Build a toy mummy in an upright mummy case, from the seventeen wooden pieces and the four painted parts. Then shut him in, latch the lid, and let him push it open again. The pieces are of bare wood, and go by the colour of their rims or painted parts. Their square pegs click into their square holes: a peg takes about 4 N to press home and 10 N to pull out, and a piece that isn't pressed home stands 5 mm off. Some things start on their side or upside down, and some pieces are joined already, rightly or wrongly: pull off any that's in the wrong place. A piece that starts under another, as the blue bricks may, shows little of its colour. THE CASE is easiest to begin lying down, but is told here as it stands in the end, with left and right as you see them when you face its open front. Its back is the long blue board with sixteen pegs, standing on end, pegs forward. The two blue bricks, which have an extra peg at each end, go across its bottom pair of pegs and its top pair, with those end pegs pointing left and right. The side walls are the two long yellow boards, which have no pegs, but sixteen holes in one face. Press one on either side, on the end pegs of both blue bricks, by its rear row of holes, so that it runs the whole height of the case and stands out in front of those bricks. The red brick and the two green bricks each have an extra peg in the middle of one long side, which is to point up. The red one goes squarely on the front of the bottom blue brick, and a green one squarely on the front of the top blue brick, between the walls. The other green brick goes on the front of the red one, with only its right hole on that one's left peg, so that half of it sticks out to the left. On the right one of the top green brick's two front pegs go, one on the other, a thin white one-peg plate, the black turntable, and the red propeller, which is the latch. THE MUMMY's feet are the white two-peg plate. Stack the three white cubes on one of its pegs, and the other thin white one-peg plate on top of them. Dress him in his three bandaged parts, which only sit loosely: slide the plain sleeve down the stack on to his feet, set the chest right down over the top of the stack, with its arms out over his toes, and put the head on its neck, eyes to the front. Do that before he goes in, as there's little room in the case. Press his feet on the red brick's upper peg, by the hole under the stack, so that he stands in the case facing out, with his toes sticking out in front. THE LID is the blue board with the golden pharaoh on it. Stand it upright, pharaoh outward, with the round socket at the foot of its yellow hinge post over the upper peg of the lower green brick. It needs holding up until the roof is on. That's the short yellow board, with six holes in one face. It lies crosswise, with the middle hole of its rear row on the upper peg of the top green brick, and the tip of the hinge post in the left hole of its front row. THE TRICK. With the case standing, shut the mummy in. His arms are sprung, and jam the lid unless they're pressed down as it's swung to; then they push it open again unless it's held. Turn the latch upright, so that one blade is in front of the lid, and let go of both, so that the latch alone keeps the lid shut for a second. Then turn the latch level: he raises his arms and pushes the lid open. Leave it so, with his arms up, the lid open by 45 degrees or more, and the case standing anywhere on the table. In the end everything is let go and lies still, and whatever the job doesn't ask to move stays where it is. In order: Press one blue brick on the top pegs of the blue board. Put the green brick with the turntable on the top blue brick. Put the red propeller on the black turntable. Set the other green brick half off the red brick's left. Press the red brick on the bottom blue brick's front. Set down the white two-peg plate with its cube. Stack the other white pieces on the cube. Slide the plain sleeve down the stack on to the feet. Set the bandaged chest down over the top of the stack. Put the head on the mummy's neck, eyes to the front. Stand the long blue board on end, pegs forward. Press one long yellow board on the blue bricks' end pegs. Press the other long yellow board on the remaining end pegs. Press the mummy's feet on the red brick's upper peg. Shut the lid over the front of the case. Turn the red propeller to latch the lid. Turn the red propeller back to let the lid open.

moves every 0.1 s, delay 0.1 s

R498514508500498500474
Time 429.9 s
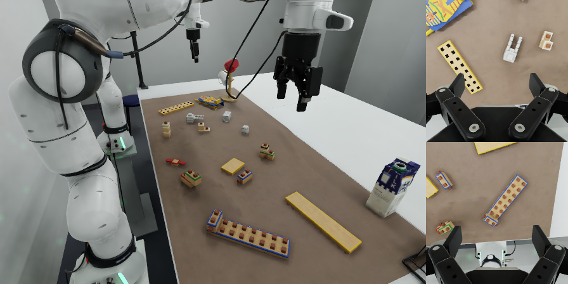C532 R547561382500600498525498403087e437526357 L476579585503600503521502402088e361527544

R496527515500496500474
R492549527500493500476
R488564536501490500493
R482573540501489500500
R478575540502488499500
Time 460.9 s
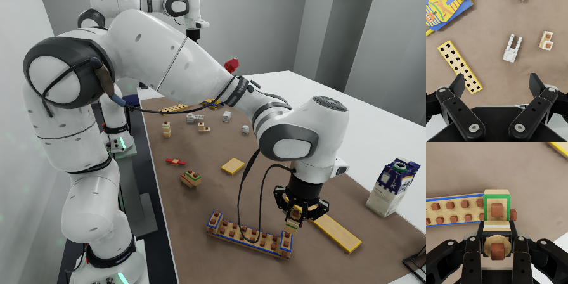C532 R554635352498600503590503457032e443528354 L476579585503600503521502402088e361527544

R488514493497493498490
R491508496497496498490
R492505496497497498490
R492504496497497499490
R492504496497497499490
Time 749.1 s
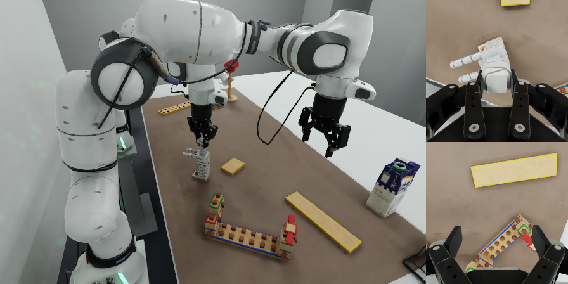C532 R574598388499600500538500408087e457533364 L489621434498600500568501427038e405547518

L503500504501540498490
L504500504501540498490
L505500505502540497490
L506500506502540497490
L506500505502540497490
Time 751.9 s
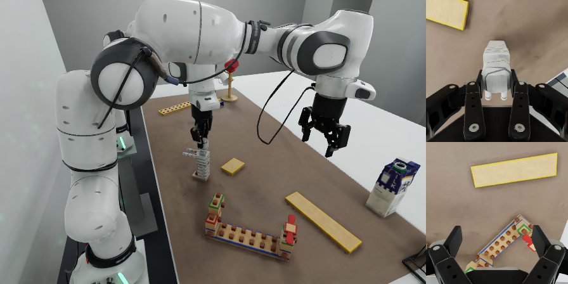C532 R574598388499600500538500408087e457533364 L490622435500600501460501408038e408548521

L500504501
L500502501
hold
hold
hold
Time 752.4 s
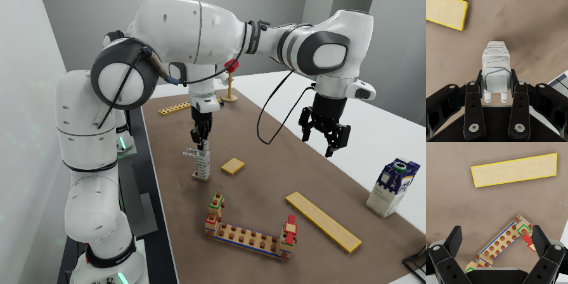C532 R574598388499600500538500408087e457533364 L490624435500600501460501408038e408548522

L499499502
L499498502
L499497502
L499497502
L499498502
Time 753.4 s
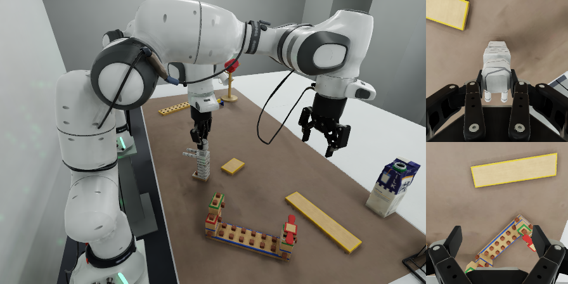C532 R574598388499600500538500408087e457533364 L490623436501600501461501408037e407547522

L502506499
L502509499
L502511499
L502509499
L502506499
L502503498
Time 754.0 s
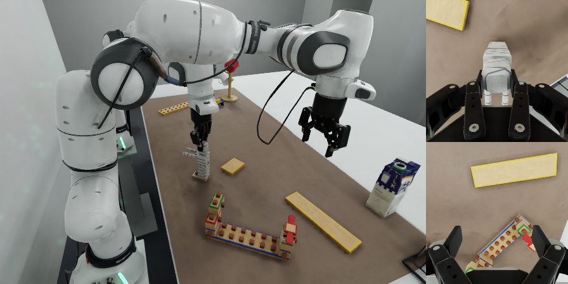C532 R574598388499600500538500408087e457533364 L490626436501600501461501408037e407547522

L502502498
L502502498
L502502498
L502502498
L502502498
L502502498
L501502497
L501501497
L501500498
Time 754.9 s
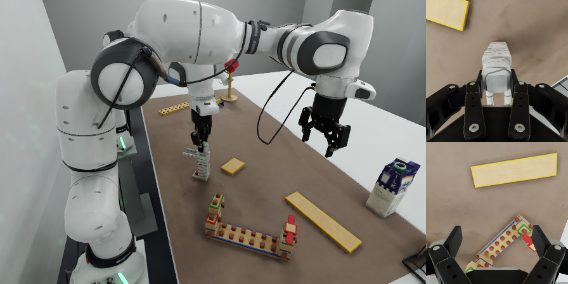C532 R574598388499600500538500408087e457533364 L490627436501600501461501408037e407548522

L501499498
L501498498
L501498498
L501498499
hold
hold
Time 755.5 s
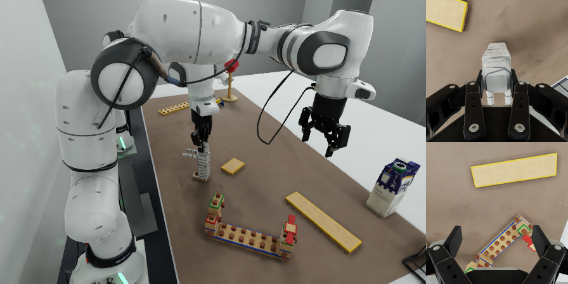C532 R574598388499600500538500408087e457533364 L490626435501600501461501408037e408548522

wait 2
L499503500
L499506500
L500505500
L500504500
hold
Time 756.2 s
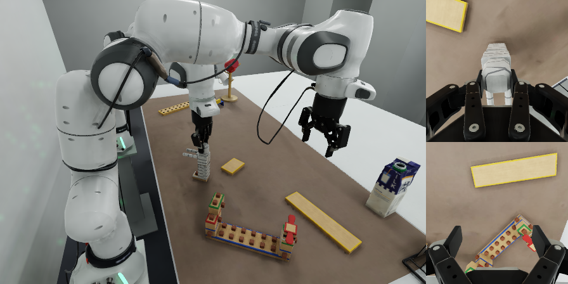C532 R574598388499600500538500408087e457533364 L491627435501600501461501408037e408548522

hold
hold
L500501500500500501540
L500501500500500501540
L500501500500500501540
L499501501500500501540
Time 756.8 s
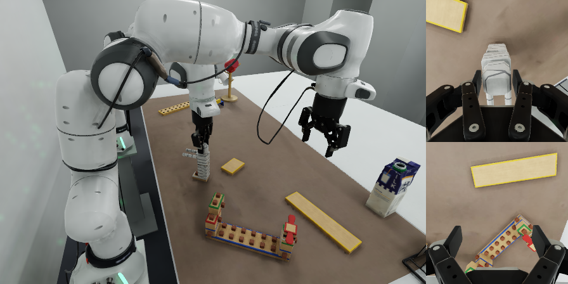C532 R574598388499600500538500408087e457533364 L491628435501600501461501408053e408549522

L499500501500500500529
L499499501500500500516
L499498501
L499498501
L498498501
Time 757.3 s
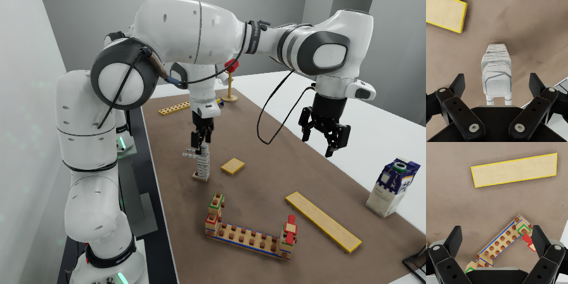C532 R574598388499600500538500408087e457533363 L491628435500600501461501408088e408549522

L498499501
L498499501
L498499501
L498499501
L498499501
R488504494501505502500 L498482503
R476508487501511505500 L497466505
R457505476502519509500 L490454528500497500500
R443499467503525511500 L482448549500494500500
R433495463504529513500 L474458571499491501500
R428494464504531513500 L467470587499490502500
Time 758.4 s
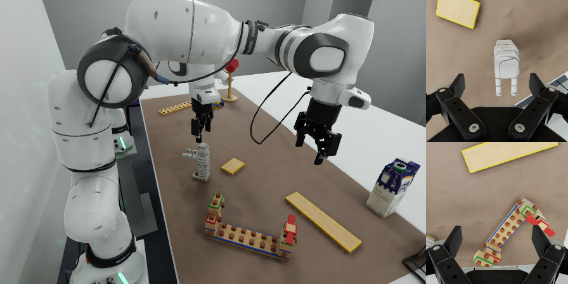C532 R561599379488599500517502401087e451530360 L491613444502600501466502406088e401543526

R428506466504531513500 L462484596499490502500
R429518469503530513500 L460493598499490501500
R439541475502526512500 L460499596499490499500
R449559481502522511500 L461502594499490499500
R462573488502517508500 L461504592498490498500
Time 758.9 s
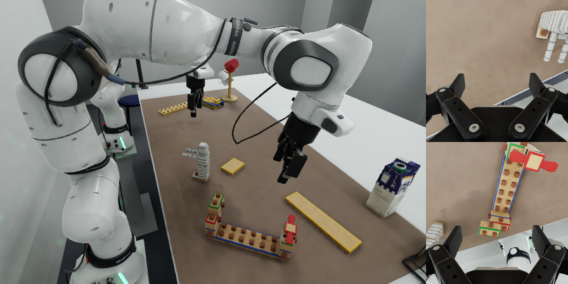C532 R539603366474596505485501401087e440527355 L482607476499600503479503402088e381531537

R472580493502513505500 L462504590497490498500
R480583496502510503500 L463505588497490498500
R485582498503509502500 L464505587497490497500
R490583499503508501500 L465505585497490497500
R494584498502508501500 L466506583496491497500
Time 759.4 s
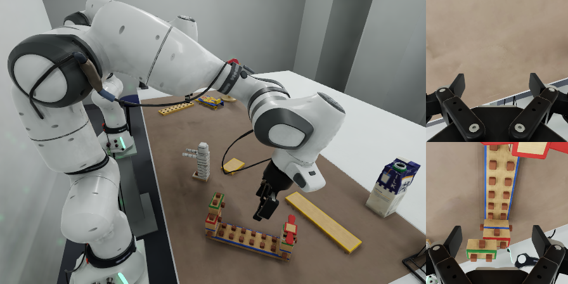C532 R528636362468594508472499404087e440527354 L470606516498600505496505400088e356527541

R497571498502506501500 L466506582496491497500
R499557499502505501500 L467506580496491497500
R503534500502504501500 L467505580496491497500
R505517500502503500500 L468505580497491497500
R507506500503503499500 L468504582499491497500
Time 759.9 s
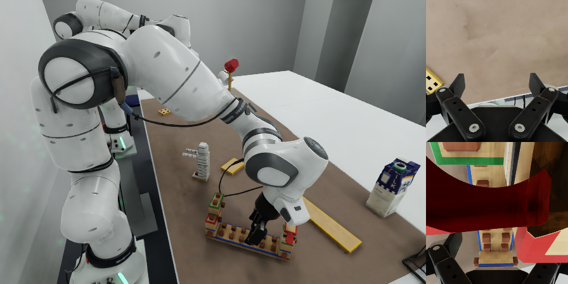C532 R526656362466594508469497405087e447529356 L459607549498600501512501401088e342529542

R507501501503503499500 L468504584500491498500
R507500501503502498500 L469504585501492498500
R507501500503502499500 L469504585501492498500
R506501500502502499500 L470504585502492499500
R504501499 L471503585502492499500
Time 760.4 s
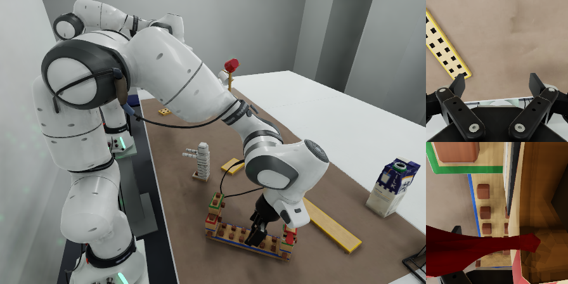C532 R527656362467594511466499406087e448529356 L448607583499600500527500404088e338530541

R504501499 L473502585502492499500
R503501500 L476502586502492499500
R502501500 L483501574502494499500
L491501562502496500500
L499502539
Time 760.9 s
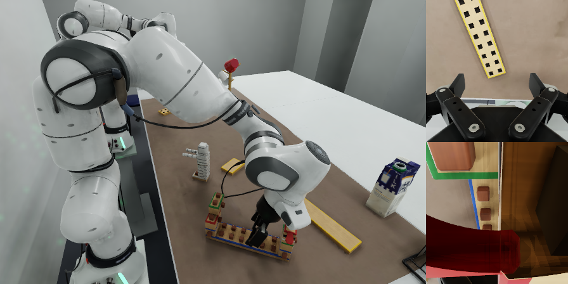C532 R527656362468594512466500406087e448529356 L437607612501600499540499408088e339530542

L505502523
L507502513502502501500
L507501509502503501500
L506501508502503501500
L505501508502503500500
